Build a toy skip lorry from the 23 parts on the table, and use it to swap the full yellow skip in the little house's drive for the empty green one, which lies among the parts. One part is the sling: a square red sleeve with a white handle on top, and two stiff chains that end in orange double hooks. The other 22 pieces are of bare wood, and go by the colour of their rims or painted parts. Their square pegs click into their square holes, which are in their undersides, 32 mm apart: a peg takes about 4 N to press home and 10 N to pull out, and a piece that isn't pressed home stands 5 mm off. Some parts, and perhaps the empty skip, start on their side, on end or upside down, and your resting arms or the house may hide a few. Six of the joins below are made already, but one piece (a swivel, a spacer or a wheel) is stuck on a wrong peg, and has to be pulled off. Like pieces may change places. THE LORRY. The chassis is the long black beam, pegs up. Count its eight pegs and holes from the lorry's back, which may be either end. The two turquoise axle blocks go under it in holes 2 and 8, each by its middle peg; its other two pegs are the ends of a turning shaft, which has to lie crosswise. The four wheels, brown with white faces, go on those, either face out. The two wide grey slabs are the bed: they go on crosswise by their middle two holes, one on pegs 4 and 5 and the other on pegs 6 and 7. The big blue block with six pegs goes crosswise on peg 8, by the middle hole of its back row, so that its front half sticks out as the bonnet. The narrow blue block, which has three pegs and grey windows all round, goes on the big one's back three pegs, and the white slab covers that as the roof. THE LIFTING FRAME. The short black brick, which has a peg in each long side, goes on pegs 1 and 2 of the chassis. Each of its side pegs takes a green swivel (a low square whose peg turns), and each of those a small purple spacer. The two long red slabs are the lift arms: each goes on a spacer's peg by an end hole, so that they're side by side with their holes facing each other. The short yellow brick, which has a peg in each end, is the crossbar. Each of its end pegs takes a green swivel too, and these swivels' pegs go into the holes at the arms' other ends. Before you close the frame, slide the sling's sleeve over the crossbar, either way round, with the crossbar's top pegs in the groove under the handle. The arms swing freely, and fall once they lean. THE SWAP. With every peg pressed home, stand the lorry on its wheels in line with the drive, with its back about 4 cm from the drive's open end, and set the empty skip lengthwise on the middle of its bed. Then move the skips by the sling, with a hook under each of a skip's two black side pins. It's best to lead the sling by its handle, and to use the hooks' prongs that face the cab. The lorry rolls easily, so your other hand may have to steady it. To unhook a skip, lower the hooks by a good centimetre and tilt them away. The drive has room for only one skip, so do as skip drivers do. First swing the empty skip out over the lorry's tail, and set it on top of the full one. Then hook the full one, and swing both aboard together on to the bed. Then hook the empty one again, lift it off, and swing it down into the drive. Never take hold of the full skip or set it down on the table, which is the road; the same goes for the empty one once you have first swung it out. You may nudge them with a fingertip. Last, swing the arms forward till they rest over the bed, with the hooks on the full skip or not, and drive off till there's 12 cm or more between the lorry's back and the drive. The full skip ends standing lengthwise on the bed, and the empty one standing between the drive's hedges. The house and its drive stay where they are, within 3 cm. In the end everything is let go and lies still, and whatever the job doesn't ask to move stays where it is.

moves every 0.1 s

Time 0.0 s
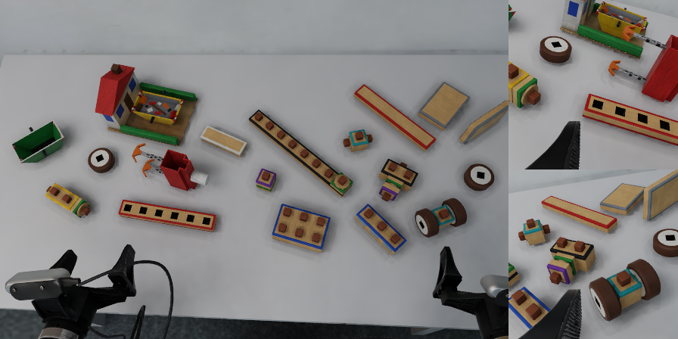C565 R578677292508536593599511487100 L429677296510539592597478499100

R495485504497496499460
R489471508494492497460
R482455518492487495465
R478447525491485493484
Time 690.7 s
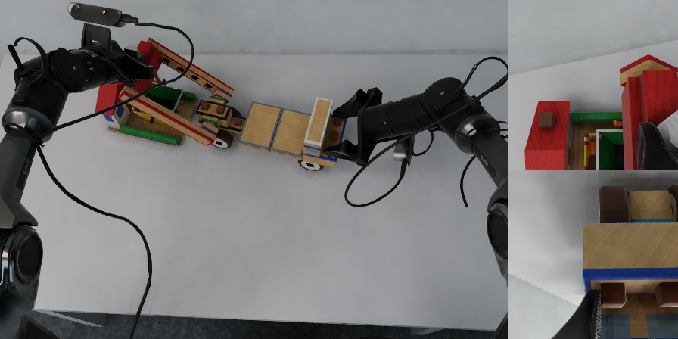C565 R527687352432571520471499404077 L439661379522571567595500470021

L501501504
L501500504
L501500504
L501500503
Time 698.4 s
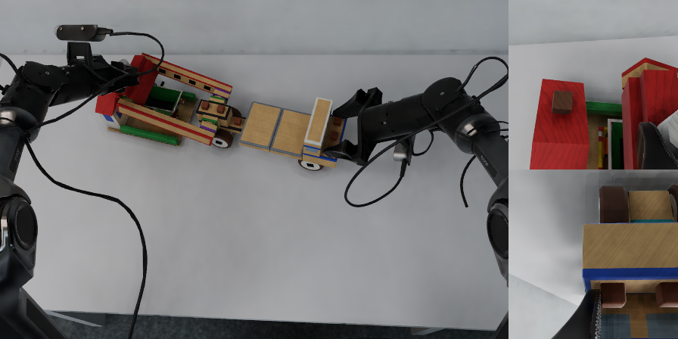C565 R527687352432571520471499404077 L432674383534569564594479473021

L504490499
L504490500
L504490500
L504491499
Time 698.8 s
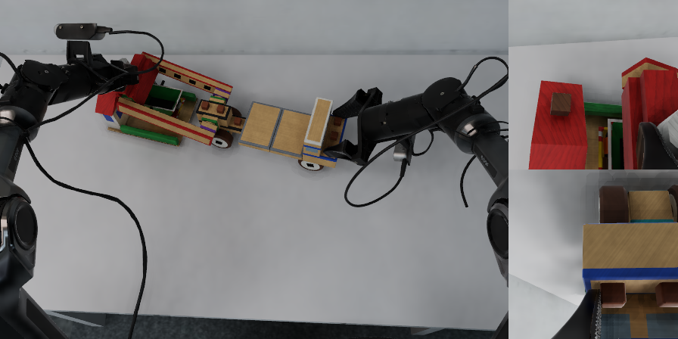C565 R527687352432571520471499404077 L432673383534569564594478473021

L503493499
L503495499
L502497500
L501498500
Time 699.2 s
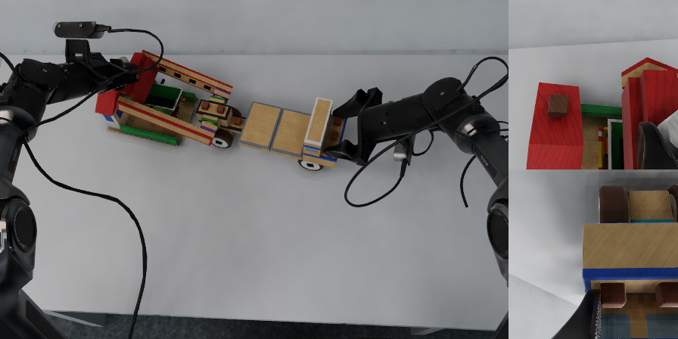C565 R527687352432571520471499404077 L432672382535568564594478473021

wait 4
L506487498502500504490
L512475496503500508490
L519467495504500511490
L522465494504500512490
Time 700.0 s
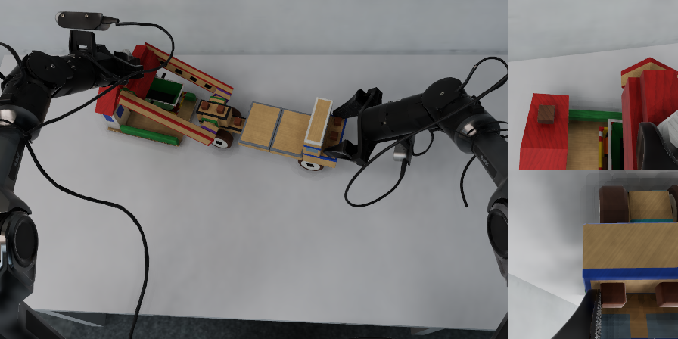C565 R527687352432571520471499404077 L436664381530569566595486472021

L525468494504500512490
L526471493504500512490
L528473493503500509490
L530474492502500506490
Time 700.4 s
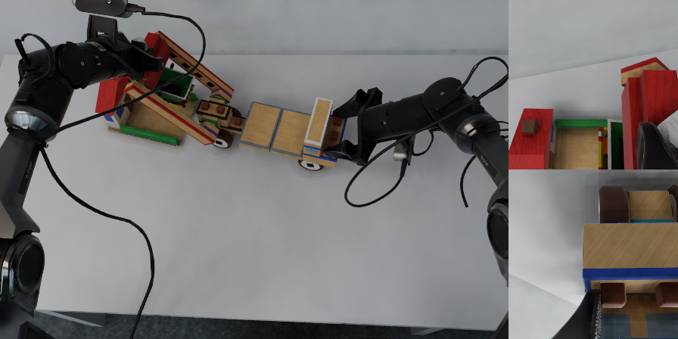C565 R527687352432571520471499404077 L446654378522570568596498471021

L532477492501500504490
L533479491
L535482491
L536485491
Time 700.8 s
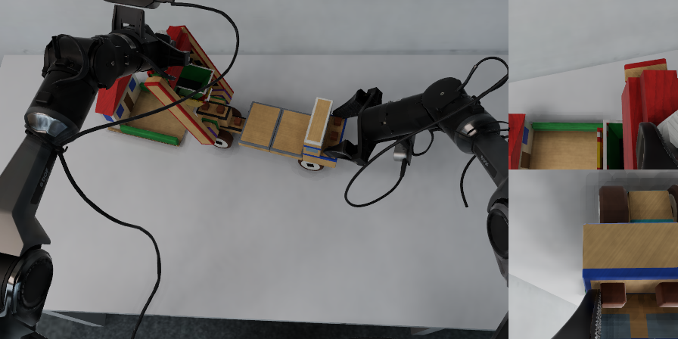C565 R527687352432571520471499404077 L458647374521570568596499471021

L537489491
L537492491
L537497491
L538500492
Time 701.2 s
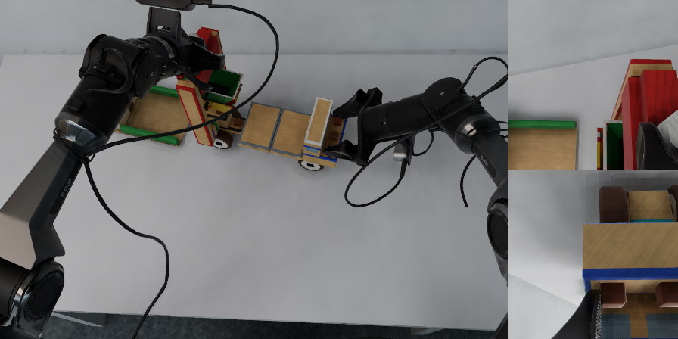C565 R527687352432571520471499404077 L471644369521570568596499472021

L536503494502500500490
L535506495501500498490
L534509496501501497490
L532511497501501496490
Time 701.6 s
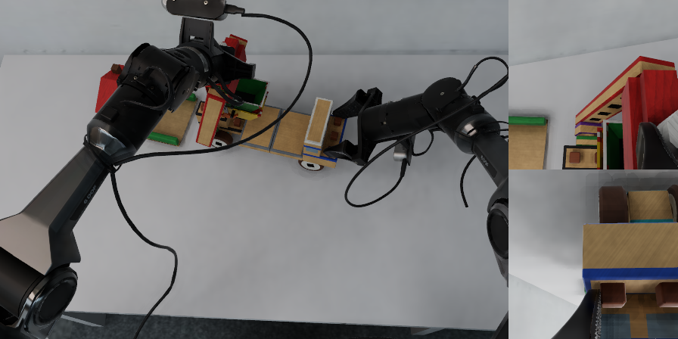C565 R527687352432571520471499404077 L482646366522571567596496472021

L524509499501501497490
L521510499501501497490
L519510500502501497490
L518511500502501497490
